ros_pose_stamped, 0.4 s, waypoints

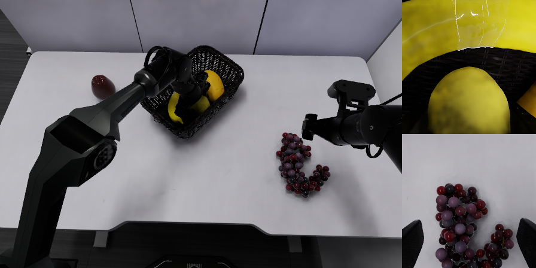R 322 -294 161, 43 0 -90, -13 -99 -6, 82. L 471 8 37, 16 -20 -97, 84 -49 24, 59. Camera 24 -22 693, 47 2 -88, 4 -100 0
right_pose: {position: {x: 0.3215, y: -0.2937, z: 0.1608}, orientation: {x: -0.973, y: 0.068, z: -0.221, w: 0.017}}
right_gripper: {position: 0.0816}
left_pose: {position: {x: 0.4710, y: 0.0083, z: 0.0368}, orientation: {x: 0.862, y: 0.489, z: 0.022, w: 0.128}}
left_gripper: {position: 0.0591}

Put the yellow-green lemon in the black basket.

right_pose: {position: {x: 0.3216, y: -0.2934, z: 0.1613}, orientation: {x: -0.973, y: 0.068, z: -0.221, w: 0.017}}
right_gripper: {position: 0.0812}
left_pose: {position: {x: 0.4742, y: 0.0092, z: 0.0402}, orientation: {x: 0.860, y: 0.492, z: 0.028, w: 0.131}}
left_gripper: {position: 0.0188}
